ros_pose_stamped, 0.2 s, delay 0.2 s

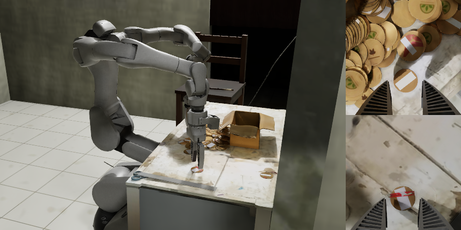R 550 -234 37, 1 1 -100, 64 -77 0, 62. L 401 199 38, 1 -1 -100, -70 -72 0, 63. Camera 959 -1667 796, -32 88 -34, 94 34 0
right_pose: {position: {x: 0.5495, y: -0.2344, z: 0.0374}, orientation: {x: -0.940, y: -0.340, z: -0.006, w: 0.003}}
right_gripper: {position: 0.0621}
left_pose: {position: {x: 0.4008, y: 0.1995, z: 0.0375}, orientation: {x: 0.926, y: -0.377, z: 0.007, w: 0.001}}
left_gripper: {position: 0.0626}

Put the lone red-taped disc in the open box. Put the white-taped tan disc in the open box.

right_pose: {position: {x: 0.5518, y: -0.2315, z: 0.0241}, orientation: {x: -0.940, y: -0.340, z: -0.005, w: 0.004}}
right_gripper: {position: 0.0631}
left_pose: {position: {x: 0.4025, y: 0.1970, z: 0.0243}, orientation: {x: 0.927, y: -0.376, z: 0.006, w: 0.002}}
left_gripper: {position: 0.0633}
